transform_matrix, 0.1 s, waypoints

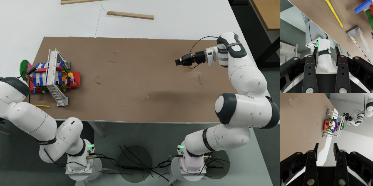R 469 -255 278, -5 95 -32, -23 30 93, 36. L 266 796 194, -27 -57 -78, 83 -55 12, 36. Camera -189 -7 1126, 46 -1 -89, 0 -100 2
right matrix: -0.971 -0.233 -0.053 0.469 -0.123 0.298 0.947 -0.255 -0.205 0.926 -0.318 0.278; gripper: 0.036
left matrix: 0.497 0.826 -0.266 0.266 0.611 -0.551 -0.569 0.796 -0.616 0.120 -0.778 0.194; gripper: 0.036

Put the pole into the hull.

right matrix: -0.968 -0.241 -0.062 0.469 -0.135 0.296 0.946 -0.255 -0.210 0.924 -0.319 0.279; gripper: 0.035
left matrix: 0.291 0.943 -0.162 0.276 0.693 -0.324 -0.644 0.826 -0.660 0.075 -0.748 0.124
